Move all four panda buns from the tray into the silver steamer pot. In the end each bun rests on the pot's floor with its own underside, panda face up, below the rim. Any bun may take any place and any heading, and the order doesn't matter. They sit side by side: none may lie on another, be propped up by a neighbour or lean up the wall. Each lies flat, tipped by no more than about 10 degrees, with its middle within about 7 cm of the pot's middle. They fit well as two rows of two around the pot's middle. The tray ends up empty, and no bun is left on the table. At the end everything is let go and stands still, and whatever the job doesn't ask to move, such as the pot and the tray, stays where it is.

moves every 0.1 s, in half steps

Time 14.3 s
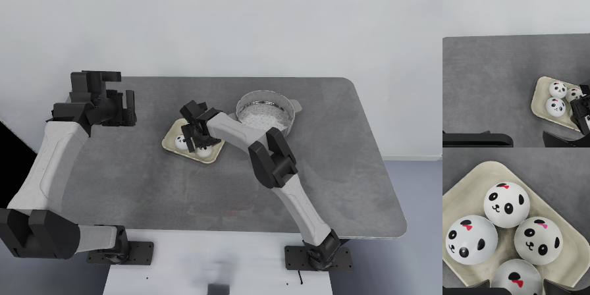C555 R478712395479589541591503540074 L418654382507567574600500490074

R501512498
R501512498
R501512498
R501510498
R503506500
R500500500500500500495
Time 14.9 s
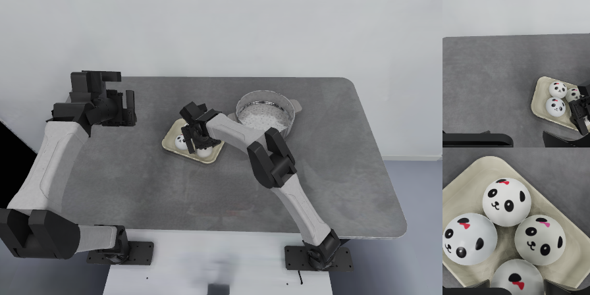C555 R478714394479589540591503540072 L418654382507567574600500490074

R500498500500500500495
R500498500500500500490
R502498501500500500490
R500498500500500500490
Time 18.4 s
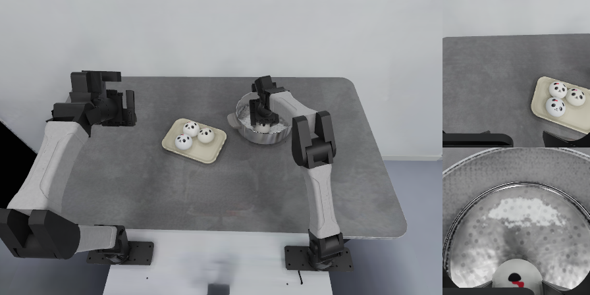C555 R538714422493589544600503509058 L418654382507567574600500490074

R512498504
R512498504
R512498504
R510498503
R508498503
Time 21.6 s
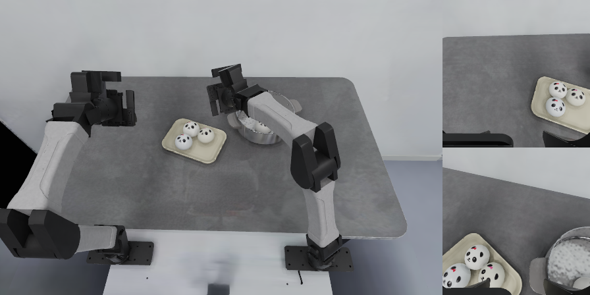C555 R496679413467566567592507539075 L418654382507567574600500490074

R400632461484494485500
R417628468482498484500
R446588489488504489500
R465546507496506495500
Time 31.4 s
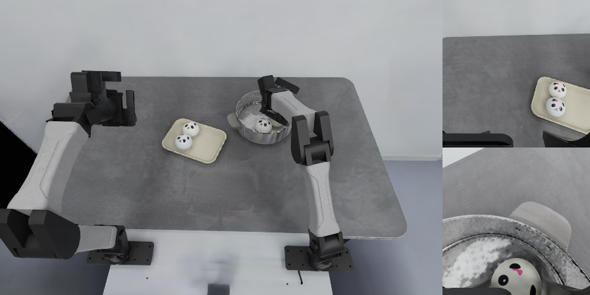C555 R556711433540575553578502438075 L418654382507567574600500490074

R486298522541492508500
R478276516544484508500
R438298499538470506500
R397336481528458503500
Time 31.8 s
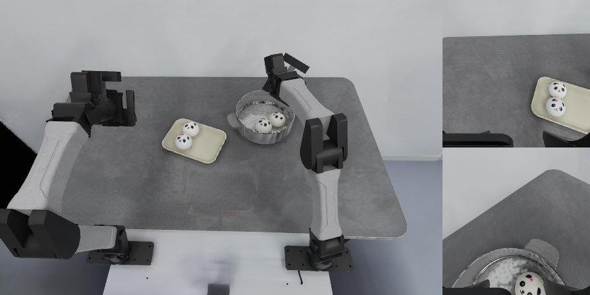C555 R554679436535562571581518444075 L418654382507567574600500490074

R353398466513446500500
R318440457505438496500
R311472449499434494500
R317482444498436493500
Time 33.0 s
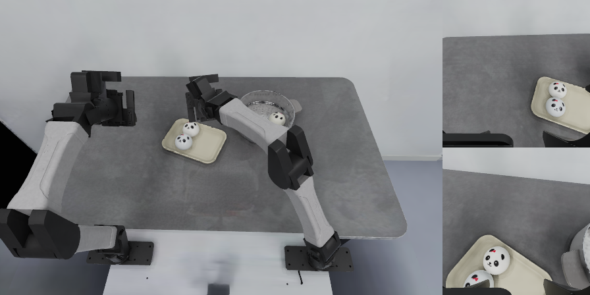C555 R478684409476568569596506527075 L418654382507567574600500490074

R371586439487464488500
R390586451488474489500
R426568472489486492500
R451550489494492495500
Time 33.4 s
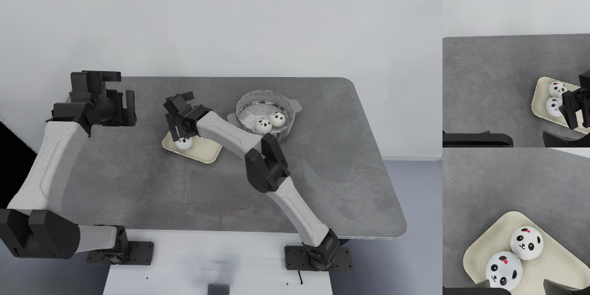C555 R464699402474576560592501538075 L418654382507567574600500490074

R468520496
R475500497
R478490499
R480492497
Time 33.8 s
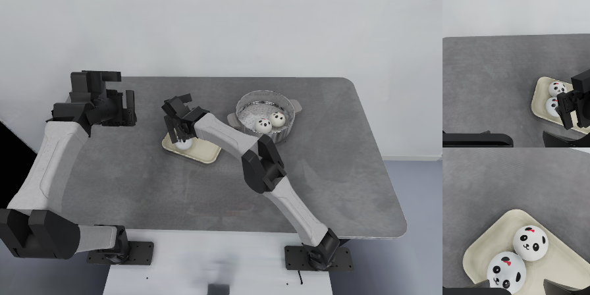C555 R462701402474576560592501539075 L418654382507567574600500490074

R481496496
R482500494
R485500496
R488504493
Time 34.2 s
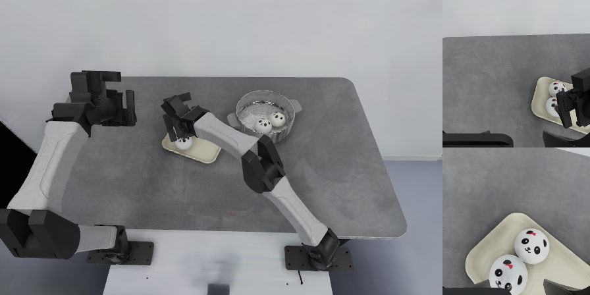C555 R461700403473575560592502539075 L418654382507567574600500490074

R492506491
R493504492
R496502495
hold
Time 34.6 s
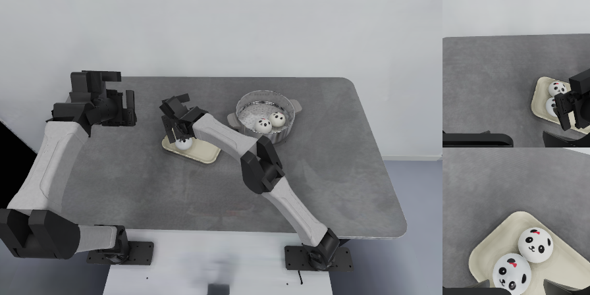C555 R460700402472575560592502540075 L418654382507567574600500490074

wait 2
R498520503
R492538507
R488558509
R488570509
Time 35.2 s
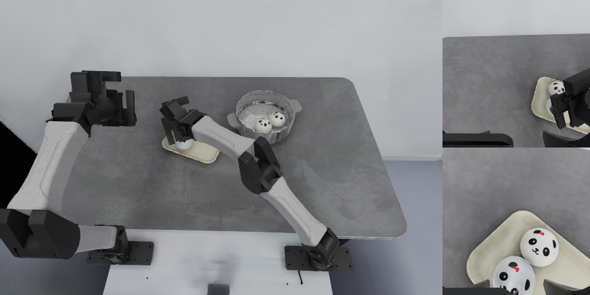C555 R459706403472575560592502540075 L418654382507567574600500490074

R491560506
R494548505
R495524504
R496508502
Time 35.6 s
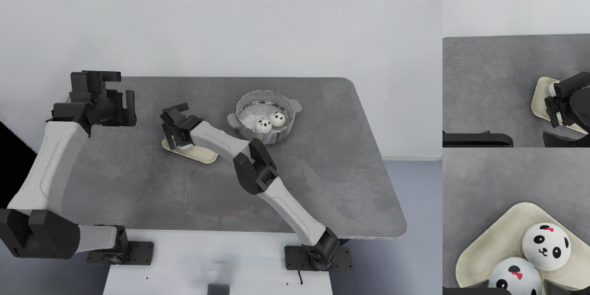C555 R458714403473576559592501540075 L418654382507567574600500490074

R496500502
R496498502
R496498502
R496498502
hold
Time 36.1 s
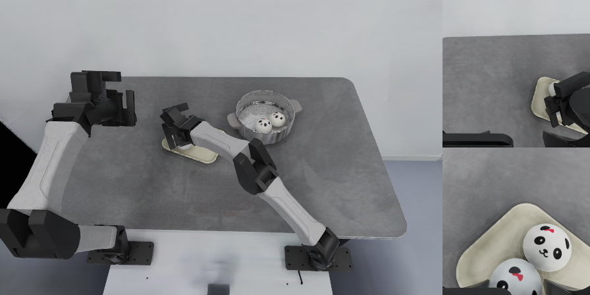C555 R458713404473576559592502540075 L418654382507567574600500490074

hold
R500500500500500500495
R500500500500500500495
R500500500500500500490
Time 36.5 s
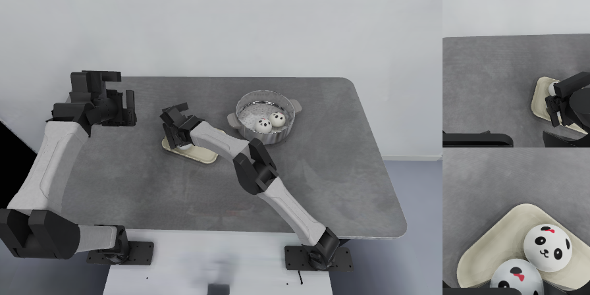C555 R457713404473576559592502540067 L418654382507567574600500490074

R500500500500500500490
R500500500500500500490
R500500500500500500494
R500500500500500500495
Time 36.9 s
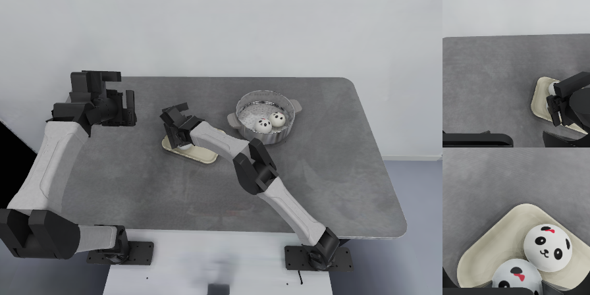C555 R457713404473576559592502540059 L418654382507567574600500490074

R500500500500500500495
R499484502502500501505
R498470503503500502500
R494424508510500510500
R490378510515500516500
R495324514522500524500
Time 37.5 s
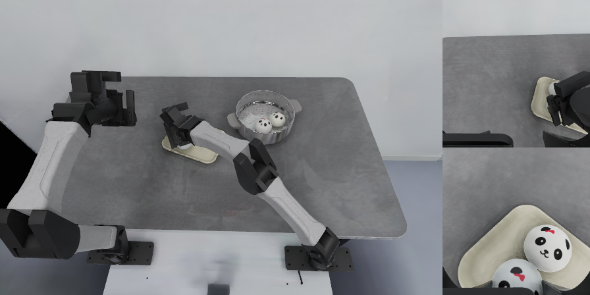C555 R457712404472575560592502540059 L418654382507567574600500490074

R500270520527500530500
R538256543530502530500
R574274568530502527500
R621340592524504515500
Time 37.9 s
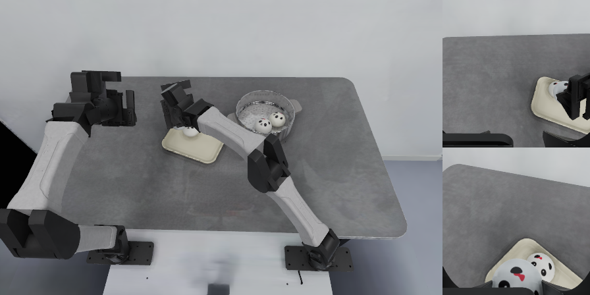C555 R459682410461560569590511541059 L418654382507567574600500490074

R661408609516506502500
R676470606507506490500
R670500594502502487500
R658506575501496486500
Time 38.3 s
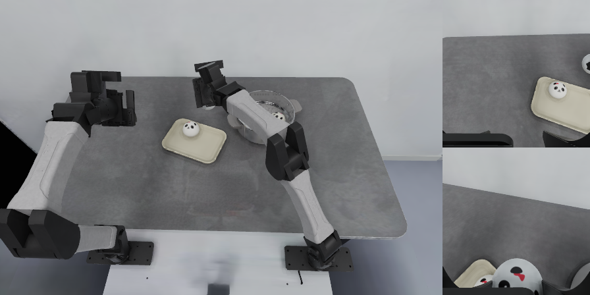C555 R486680429468560574594508534059 L418654382507567574600500490074

R653498569503494490500
R655506560501494488500
R658516555498496489500
R659528548497496488500
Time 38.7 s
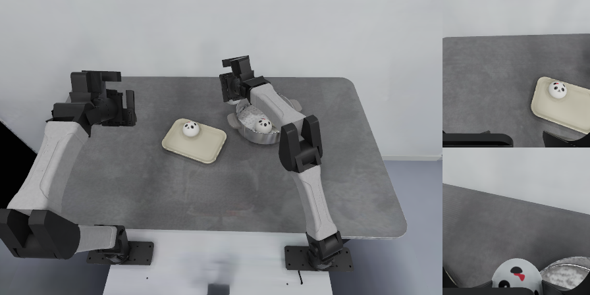C555 R507686439471562573594505533059 L418654382507567574600500490074

R658542542494496488500
R652570530487494488500
R648596522481494488500
R616618509478492489500
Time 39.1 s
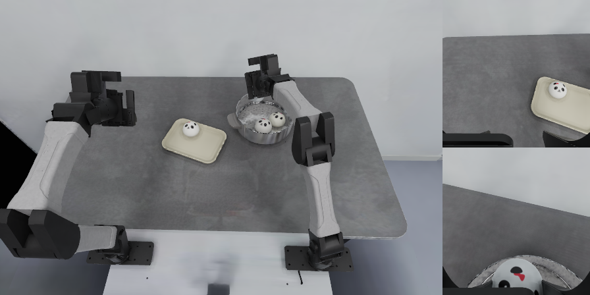C555 R534694448475566571595502531059 L418654382507567574600500490074

R585620496477492491500
R545598486480492493500
R520576483484492495500
R510556483487494498500
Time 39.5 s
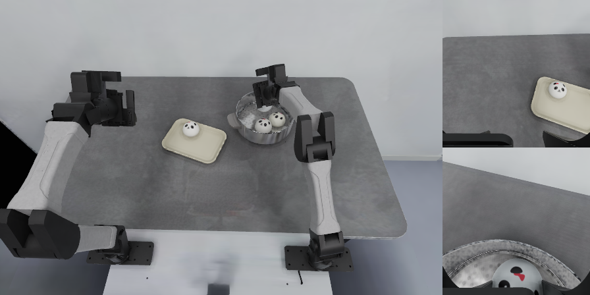C555 R542708448476573564594503533059 L418654382507567574600500490074

R509546484490496497500
R509532484491498498500
R511526486492498497500
R511522486492498497500
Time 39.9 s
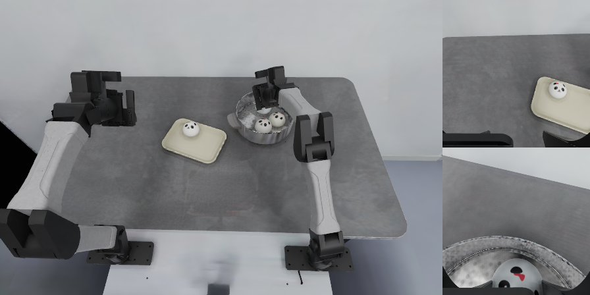C555 R541710447475574563594503533059 L418654382507567574600500490074

R512522487492498497500
R512522487494498498500
R511520488494498498500
R510518490
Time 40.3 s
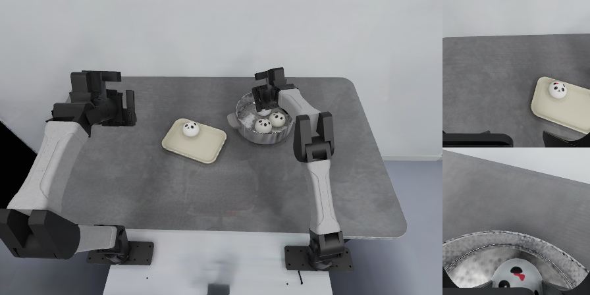C555 R541712446475575561594504534059 L418654382507567574600500490074

R511508496
R510504497
R510502497
R508500499
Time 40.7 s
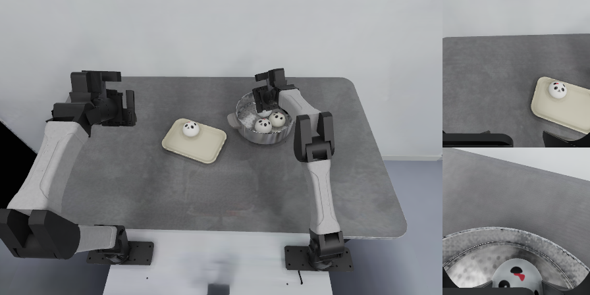C555 R542713446475576560594503535059 L418654382507567574600500490074

R504498501
hold
R499496502
R499496502
R499496502
R499496502
R499496502
R499496502
R499496502
R499496502
R499496502
R499496502
R499496502
R499496502
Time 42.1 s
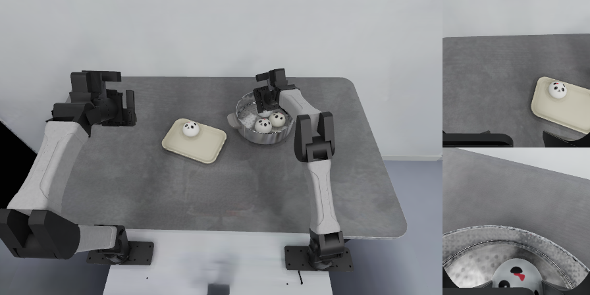C555 R543713445475576560594504534059 L418654382507567574600500490074

R499494502501500498516
R499492502501500498516
R498486503503500500510
R498478506
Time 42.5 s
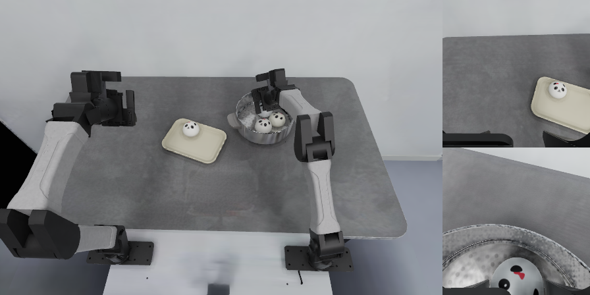C555 R543714445475576560594504534075 L418654382507567574600500490074

R498458509509500502500
R498438513513500502500
R497394518520500503500
R496350522529500504500
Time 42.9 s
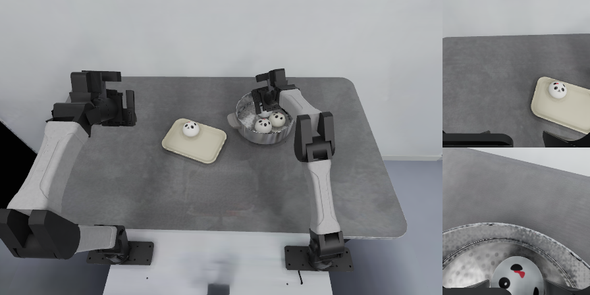C555 R543713445475576560594504534075 L418654382507567574600500490074

R473310520538500506500
R449282515544500508500
R405314497538500509500
R359364478527498510500
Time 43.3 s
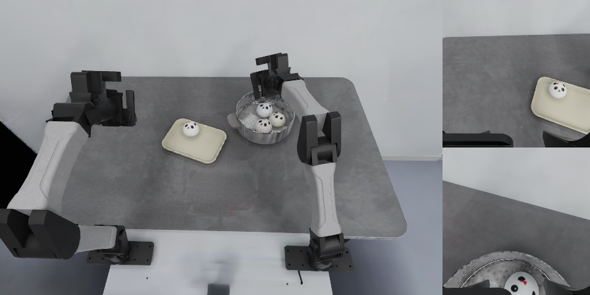C555 R536689447473564572594500535075 L418654382507567574600500490074

R331432459513498510500
R330478451506500509500
R347498448502504507500
R362514445499508504500
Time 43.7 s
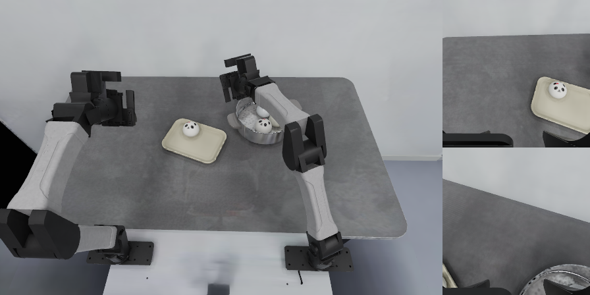C555 R506685439465561572591503542075 L418654382507567574600500490074

R370530441497510500500
R370546436497510500500
R371564432494510498500
R375580427491510496500
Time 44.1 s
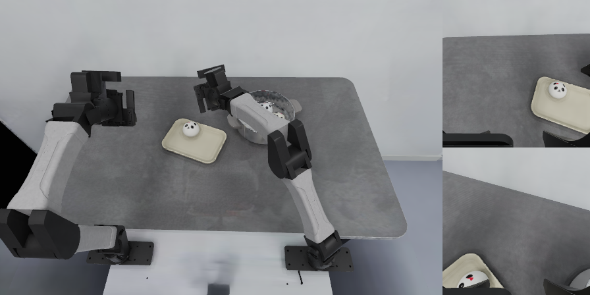C555 R483689428465561571591504542075 L418654382507567574600500490074

R392580430490510493500
R405566440495510494500
R435532464500510497500
R455510484504512501500
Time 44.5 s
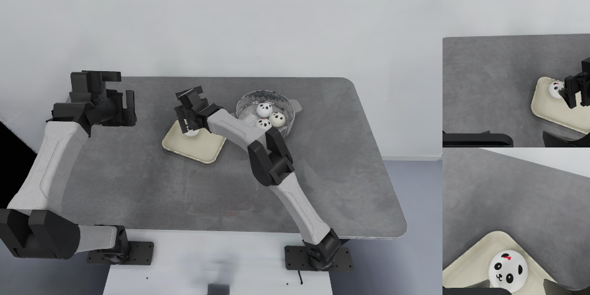C555 R468702416468568566590501543075 L418654382507567574600500490074

R474494498506510502500
R491492506506510502500
R495494506504508501500
R496498505502506501500
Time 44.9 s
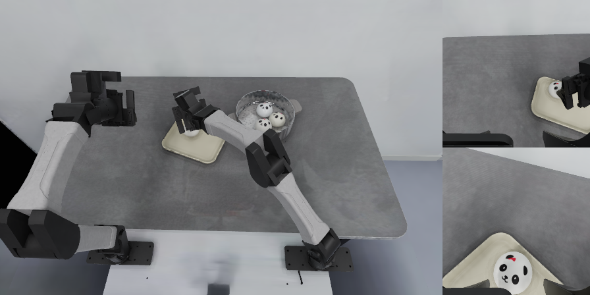C555 R467701416469567568592501540075 L418654382507567574600500490074

R495498504
R492498504
R495500504
hold
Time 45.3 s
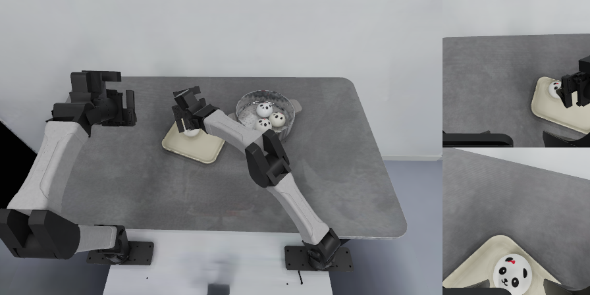C555 R467701417470566569592502538075 L418654382507567574600500490074

hold
hold
hold
hold
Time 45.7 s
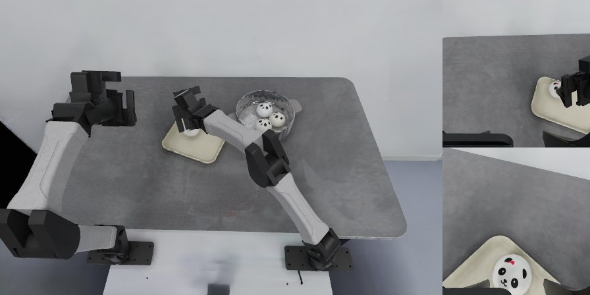C555 R467701417471566569593501538075 L418654382507567574600500490074

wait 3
R493518502
R491536508
R486554512
R485564514
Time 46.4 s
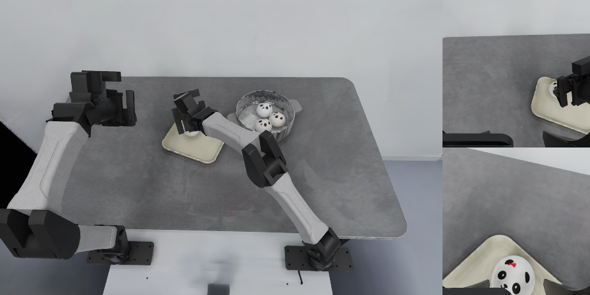C555 R466707418471567569593501538075 L418654382507567574600500490074

R485552514
R486536512
R488510509
R491494508505498504500
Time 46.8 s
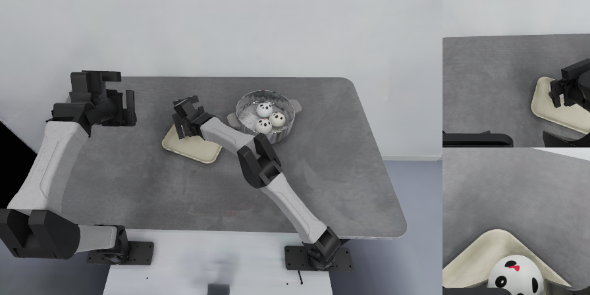C555 R464715419472568568593501538075 L418654382507567574600500490074

R492486507505498504500
R495488504
R496490502
R496490502
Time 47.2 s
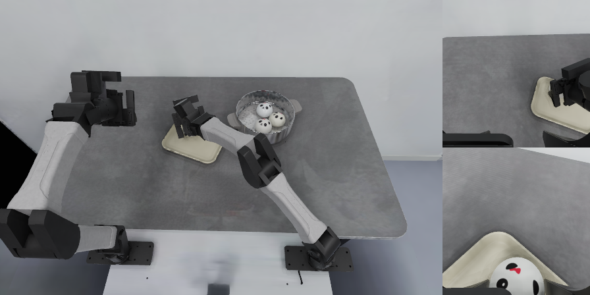C555 R464715420471567568593501538075 L418654382507567574600500490074

R496490502
R497492500
R498492499502500501495
R498494499502500501495
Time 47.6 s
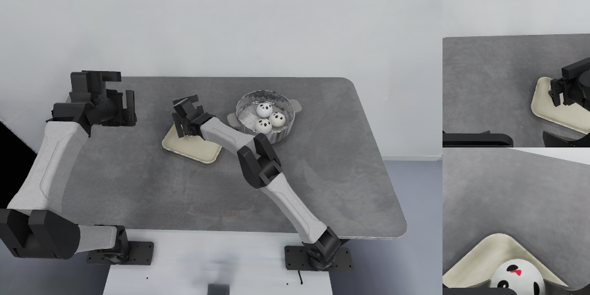C555 R464714420471566569593502538069 L418654382507567574600500490074

R501496498500500500490
R502498497500500500490
R502498497500500500490
R502498497498500499494
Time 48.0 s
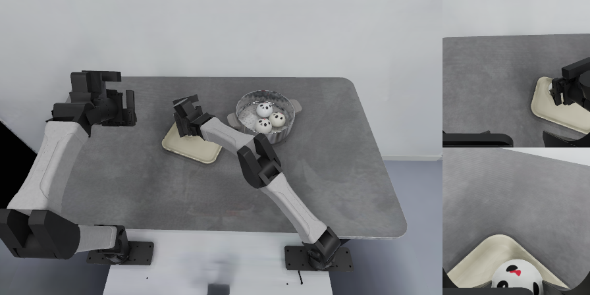C555 R463714421470566569593502538059 L418654382507567574600500490074

R502496497498500499495
R502496497500500500495
R500478500502500501505
R497464500505500504500
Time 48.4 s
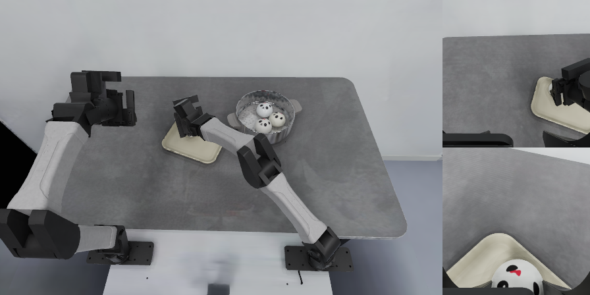C555 R464715420471566569593501538059 L418654382507567574600500490074

R495416506510500510500
R494372511516500515500
R519328524523498519500
R547302535526496522500
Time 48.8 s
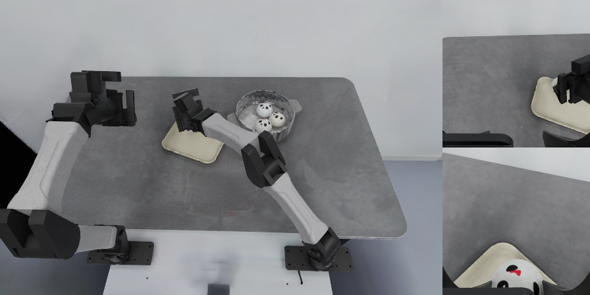C555 R464701420467560573592504539059 L418654382507567574600500490074

R581310542527490517500
R617334554525490513500
R648374555520488503500
R656404548517484498500
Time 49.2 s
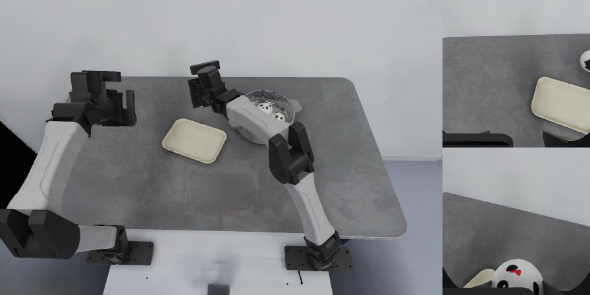C555 R482674428460547579591506542059 L418654382507567574600500490074

R657432537514480491500
R655444530514476488500
R654480524509474484500
R654512524503474482500
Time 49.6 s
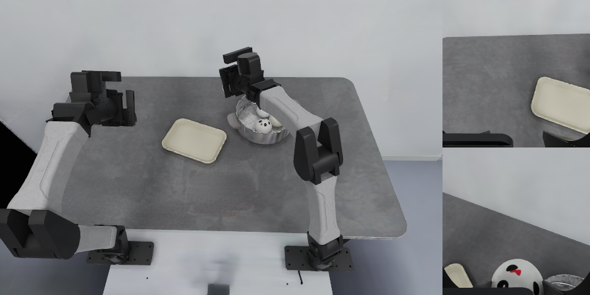C555 R506668433458546578588499547059 L418654382507567574600500490074

R623572519492474481500
R591618515482474481500
R546654505472476484500
R519692502465480487500
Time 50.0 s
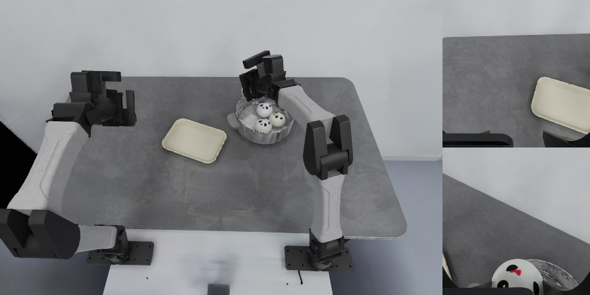C555 R524680436455555571583495556059 L418654382507567574600500490074

R509700494463486490500
R512680491466492492500
R516630492474496495500
R516598495481498496500
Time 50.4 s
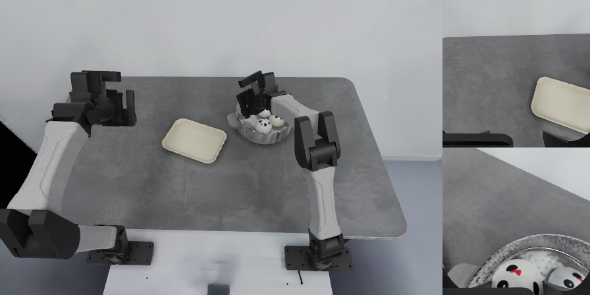C555 R523704434455567559579500561059 L418654382507567574600500490074

R518574499487500498500
R518560503490502500500
R518550503491502498500
R518544503493502500500
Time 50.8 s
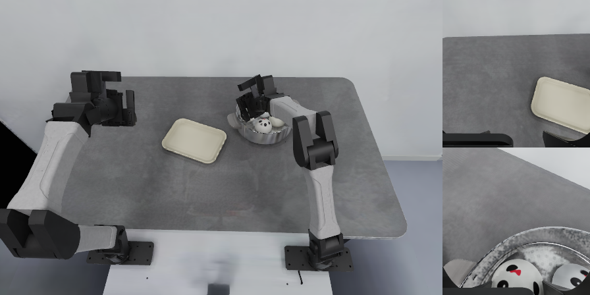C555 R523708433455569557579501561059 L418654382507567574600500490074

R518542503493502500500
R518540503493502500500
R516540505493502500500
R518540503493502500500
R515534504
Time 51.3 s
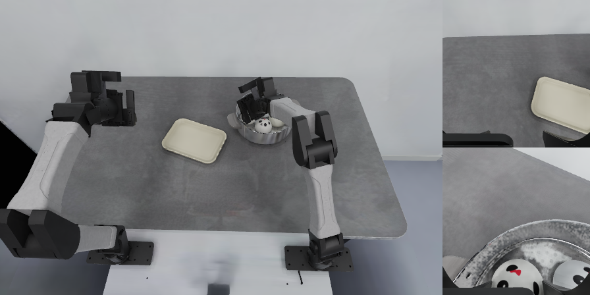C555 R525712433456571555580503560059 L418654382507567574600500490074

R508514506
R501498506
R496490505
R496490505
R498490506
R498490506
